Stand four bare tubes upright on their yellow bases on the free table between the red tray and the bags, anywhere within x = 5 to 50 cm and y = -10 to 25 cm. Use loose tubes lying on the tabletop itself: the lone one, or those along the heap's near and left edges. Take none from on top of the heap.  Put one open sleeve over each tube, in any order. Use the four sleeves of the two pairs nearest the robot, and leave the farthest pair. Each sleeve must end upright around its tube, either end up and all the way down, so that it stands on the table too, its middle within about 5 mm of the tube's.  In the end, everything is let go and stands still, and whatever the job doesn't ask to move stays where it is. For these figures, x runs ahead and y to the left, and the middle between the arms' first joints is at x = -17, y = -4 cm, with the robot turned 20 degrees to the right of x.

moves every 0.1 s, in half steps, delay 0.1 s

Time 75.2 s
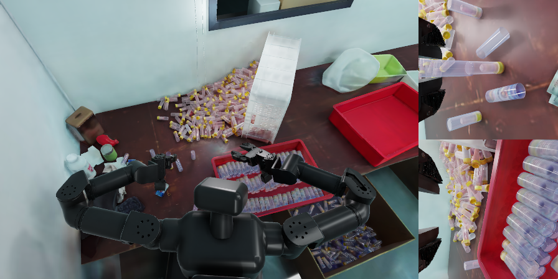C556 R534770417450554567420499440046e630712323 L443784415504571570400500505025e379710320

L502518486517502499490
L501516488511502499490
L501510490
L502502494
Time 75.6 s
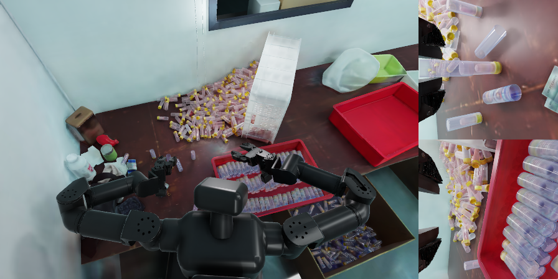C556 R534770417450554567420499440046e630712323 L444787413504563577400500506025e378713316

hold
hold
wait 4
L500510500506500500490
L501518498513498499490
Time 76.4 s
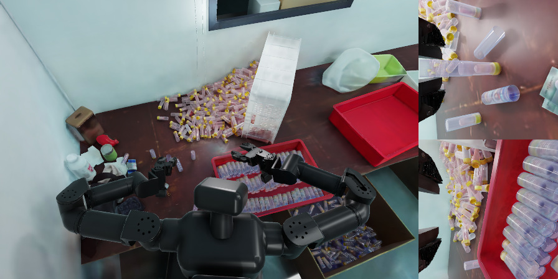C556 R534770417450554567420499440046e630712323 L444786413504561579400500505026e378714316

L501536490511500499490
L500542492511500499490
L500542494
L502538494
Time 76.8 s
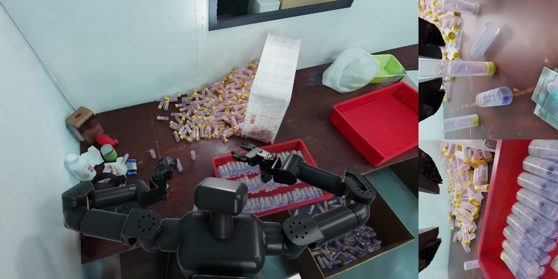C556 R534770417450554567420499440046e630712323 L444792413505555584400501505026e378716317

L501528498
L500516500
L500514500
L502514501
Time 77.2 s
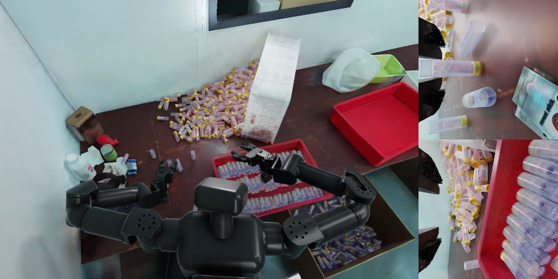C556 R534770417450554567420499440046e630712323 L443797412504555584400501505026e379718319

L502516499
L502514499
L502514501
L502514501
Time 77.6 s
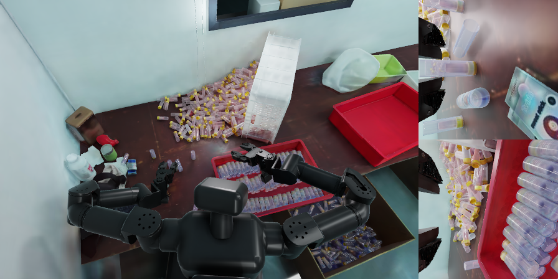C556 R534770417450554567420499440046e630712323 L444799412504555584400501505026e380718321

L500510500500502500519
L502504501500502500519
L500502500500500500515
L500502500500500500506
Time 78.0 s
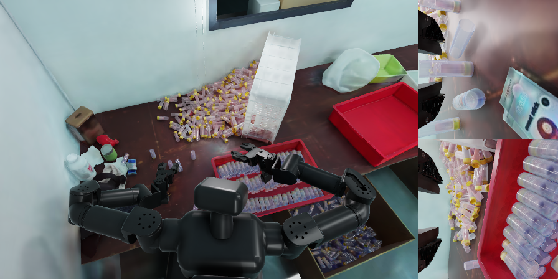C556 R534770417450554567420499440046e630712323 L444800412505555584400501505039e380719321

hold
hold
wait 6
L500486500
L500472500
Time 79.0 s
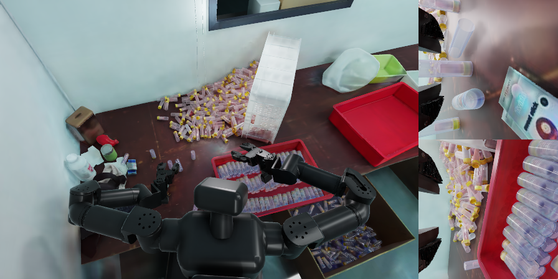C556 R534770417450554567420499440046e630712323 L444801412505555583400501506043e380719321

L501450513494492498500
L502438521488486499500
L513450549488486497500
L516476569487484496500
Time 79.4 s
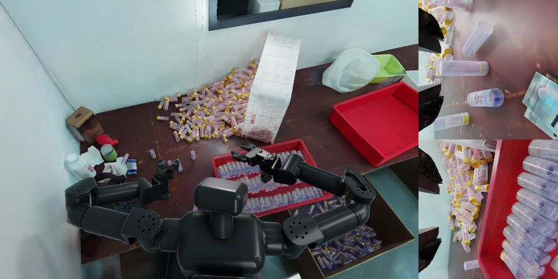C556 R534770417450554567420499440046e630712323 L444793414500561579400501499043e380716322

L513490558488488499500
L514494560490488499500
L512506566488486499500
L516504573488486497500e544506565
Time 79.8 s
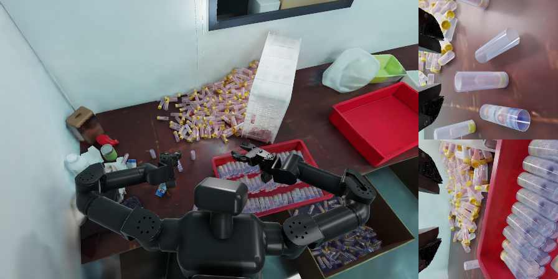C556 R534770417450554567420499440046e630712323 L447793428492570571401502487043e388714337

L513506570486486498500
L516510569484486498500
L514508566486486498500
L508500544494490498500
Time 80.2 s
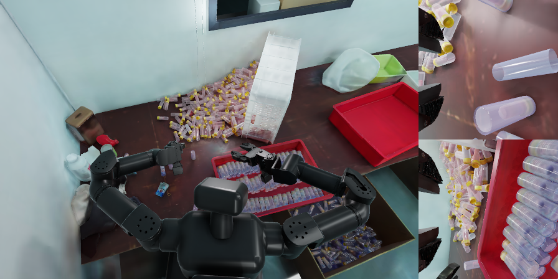C556 R534770417450554567420499440046e630712323 L449796440487577563402502478043e396715348

L507502535494492498500
L505508533492492500500
L508504536492492500500
L506504529494494498500
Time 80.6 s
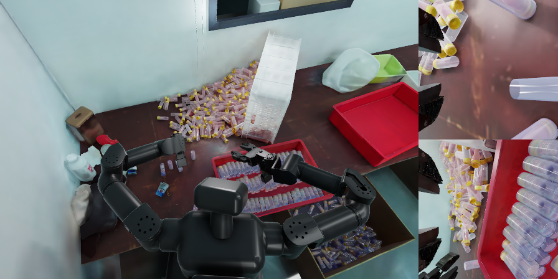C556 R534770417450554567420499440046e630712323 L450797448484580558404501472043e404715354

L505500524496494499500
L503502518496496499500
L505502512
L502502509498498499500
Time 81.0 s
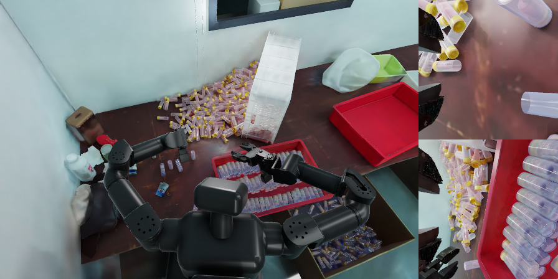C556 R534770417450554567420499440046e630712323 L451798452482582555405501469043e409715358

L504506509496496499500
L503506511496496499500
L503506511496496499500
L502504507
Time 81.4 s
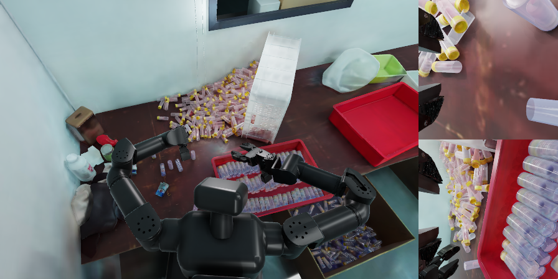C556 R534770417450554567420499440046e630712323 L451799454481583552406500466043e411715360

L503502503
hold
hold
hold
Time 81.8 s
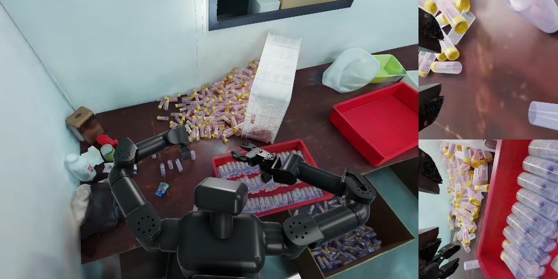C556 R534770417450554567420499440046e630712323 L451800455481583552406500465043e413716360

L502514499
L502530501498502499500
L501526498
L498522501
L498520508
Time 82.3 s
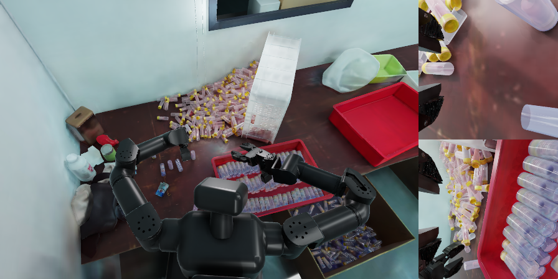C556 R534770417450554567420499440046e630712323 L452804455482584551406500466043e414717361

L496522505
L495518503
L497516503
L497512503500502500500
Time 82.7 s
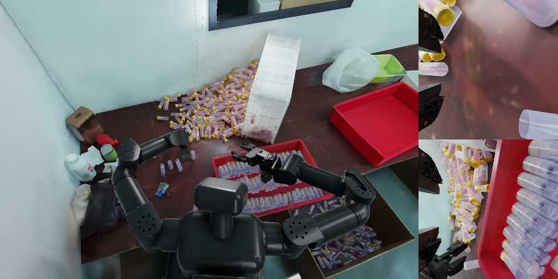C556 R534770417450554567420499440046e630712323 L452808456482584551406500466043e416719361

L498510506500502500491
L493508509500500500491
L495508509500500500493
L496504505500500500473
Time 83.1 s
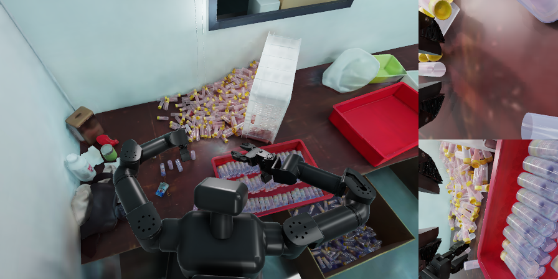C556 R534770417450554567420499440046e630712323 L451810458483584551406501467036e417720362

L499502502499500502475
L500502500499500502481
L498502499500500500490
L496500499500500500490
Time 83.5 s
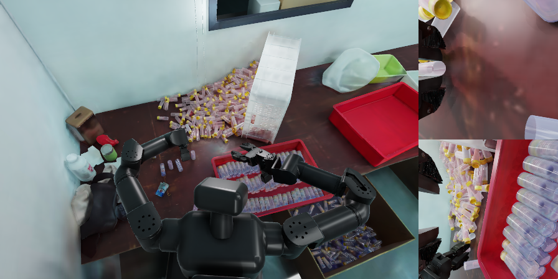C556 R534770417450554567420499440046e630712323 L451810458482584552406500467021e418720362

L497502497500500500490
L499502498
hold
hold
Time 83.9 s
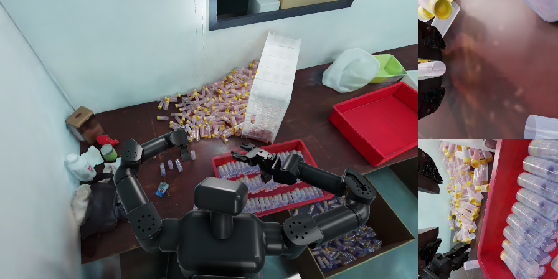C556 R534770417450554567420499440046e630712323 L451810458483584552406501467021e417720362

hold
L500496494
L503492488
L506468481491496493490
L508444479485494487490
L509414490482492482490
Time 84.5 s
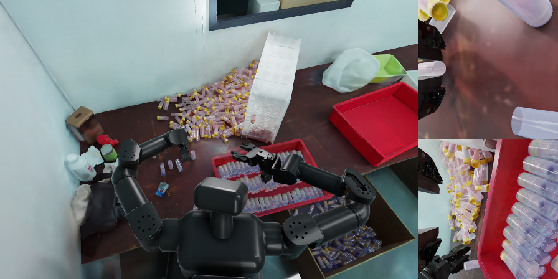C556 R534770417450554567420499440046e630712323 L452807454484587547406501466021e416718362

L509402492477490477490
L510404488476488476490
L512412479476486476490
L526436462476490476490
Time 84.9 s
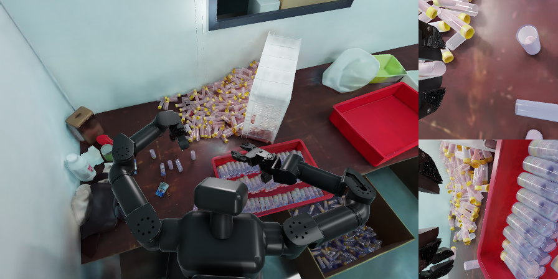C556 R534770417450554567420499440046e630712323 L454791449495596529410508458021e414710362

L532450455477490479490
L520470466485492487490
L523472465485494485490
L529468450478492481490
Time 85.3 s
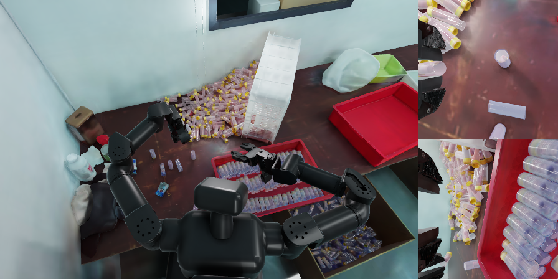C556 R534770417450554567420499440046e630712323 L460782441507599514414513450021e413708361

L521474462484494485490
L524474461485494485490
L528470448480490482490
L524474461484494485490e486510492
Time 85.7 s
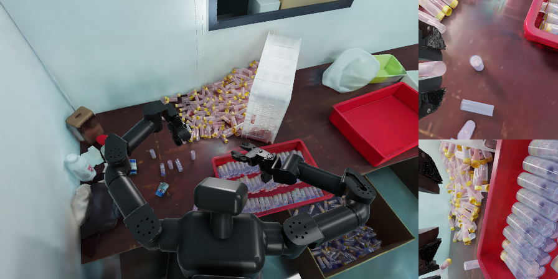C556 R534770417450554567420499440046e630712323 L465777431518598501419516444021e410708360

L522484459484494485490e488514492
L532486445476490481490
L523488457483494487490
L525494457485494487490
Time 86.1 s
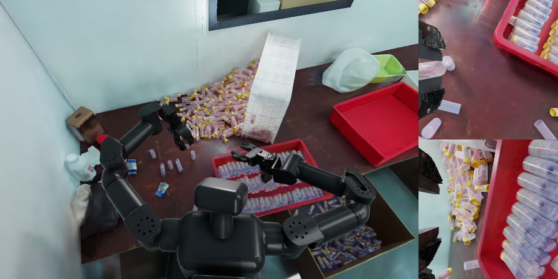C556 R534770417450554567420499440046e630712323 L471773421530595488424516437021e407710357

L531498444478492481490
L525500455484494485490
L523502455484492485490
L533498443478492481490
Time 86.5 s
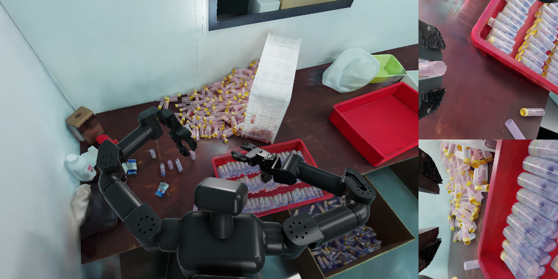C556 R534770417450554567420499440046e630712323 L476773412541589478429516431021e404712355

L523502455483494487490
L525510457482492484490
L529516448475490478490
L520544458471490477490
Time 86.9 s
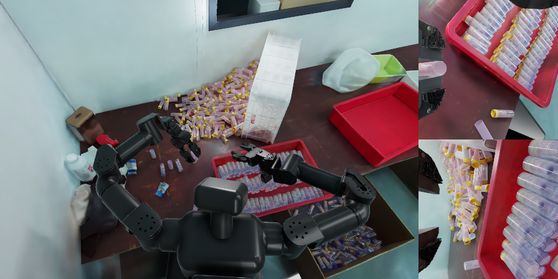C556 R534770417450554567420499440046e630712323 L482774401553579469435514425021e401715352

L510560478474490480490
L503550490482492489490
L504540495484494489490
L504536501485494485490
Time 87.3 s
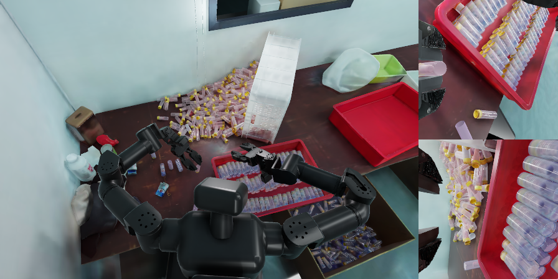C556 R534770417450554567420499440046e630712323 L485784397565565460442509419021e402724351

L500540500484494489490e519546499
L500528500490496493490
L504518501494498492490
L502516501495498495490
